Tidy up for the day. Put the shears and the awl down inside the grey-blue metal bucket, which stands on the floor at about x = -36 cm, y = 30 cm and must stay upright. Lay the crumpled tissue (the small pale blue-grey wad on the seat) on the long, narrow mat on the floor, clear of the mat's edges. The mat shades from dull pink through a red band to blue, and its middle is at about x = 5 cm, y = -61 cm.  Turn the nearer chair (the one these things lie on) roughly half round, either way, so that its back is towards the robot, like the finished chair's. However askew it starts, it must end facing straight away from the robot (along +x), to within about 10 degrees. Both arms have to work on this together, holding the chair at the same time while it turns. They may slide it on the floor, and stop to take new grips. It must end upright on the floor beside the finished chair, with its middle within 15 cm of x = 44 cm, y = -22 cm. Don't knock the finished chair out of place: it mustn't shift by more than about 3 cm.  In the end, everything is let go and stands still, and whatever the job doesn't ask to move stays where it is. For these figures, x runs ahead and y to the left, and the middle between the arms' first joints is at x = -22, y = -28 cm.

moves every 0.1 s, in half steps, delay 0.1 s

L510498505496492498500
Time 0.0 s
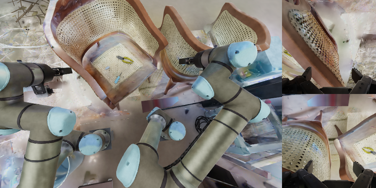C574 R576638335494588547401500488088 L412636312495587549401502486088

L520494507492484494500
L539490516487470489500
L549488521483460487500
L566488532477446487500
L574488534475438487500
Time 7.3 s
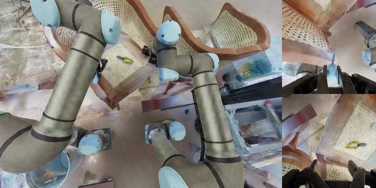C574 R524653346496596529410484540063 L453637304504582443598486486022

R348546535483546509500 L403516376509490482490
R348548533484544507500 L401530380511490483490
R348550533484546507500 L400548384511492485490
R350550534482546507500 L400554388511492485490
R352556534484546505500 L400562390509492484490
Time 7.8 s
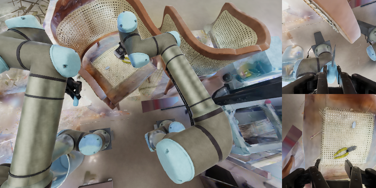C574 R490664354498598517431486571057 L431642277519585450596474492022

R352558534484544503500 L400566394509492484490
R356568532484544501500 L402570394509492486490
R358574530484544503500 L404572396509494486490
R372592527486540501500 L404574394509494486490
R384602525488536499500 L406576396509494488490
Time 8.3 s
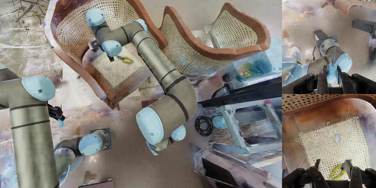C574 R457679361499600505460495592057 L408657252531585458593464496022

R421614518492524500500 L406578394509494490490
R449614511494516500500 L408578395511494491490
R480594503 L410578391511494491490
R492574502 L412578391512494493490
R500538500 L416580387514494499490
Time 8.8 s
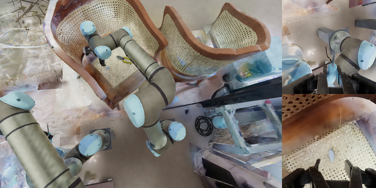C574 R443701364500600500475500597057 L387675228540586467590457497022

R500518500 L418580385516494501490
L427580380520494507490
L431580378521496511490
L437580374523496517490
L439580372525496519490
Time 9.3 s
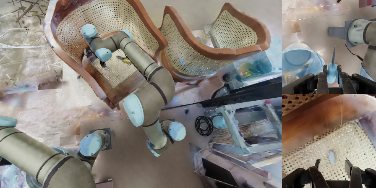C574 R443705364500600500475500597057 L370693202536591482592462495022

L443580371527496524490
L447580371527496526490
L453574381525496523490
L458566391523496521490
L468548420519496515490
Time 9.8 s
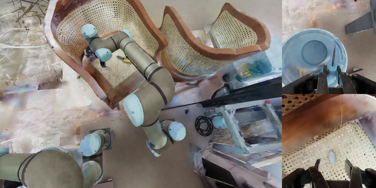C574 R443705364500600500475500597057 L357710173519598502598481492022

L475534441513498513490
L487516473508498506490
L495508488
hold
hold
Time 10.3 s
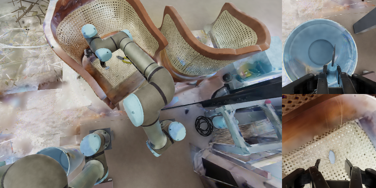C574 R443705364500600500475500597057 L353715164511599510599489493022

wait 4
R504518502500488500500 L500524500
R506534504500476500500 L502546502500498498490
R510570505500470500500 L504592504498498494490
R510592505500472500500 L504618506498496492490
R508594502500482500500 L506650506498496492490
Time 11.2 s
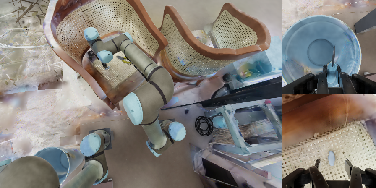C574 R443712365500600500462500593057 L353726164513599510599488494022

R504576502500490500500 L506660504500494492490
R502552500 L508668502500494492490
R502538500 L508668500500494492490
R502520498 L512668499500494494490
R502510498 L512670495500494494490
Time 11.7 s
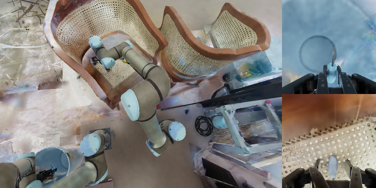C574 R444726365500600500456500590057 L354762164518598510598482498022

L515666489502494496490
L515662483504496496490
L515640479
L513624479504498498490
L509598482
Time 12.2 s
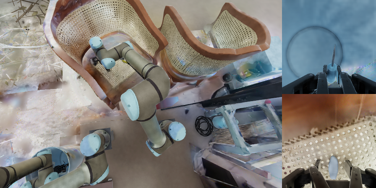C574 R444727365500600500456500590057 L357798161520597513598479501022

L507586486
L504566492
L502556496
L502542500
L502534500
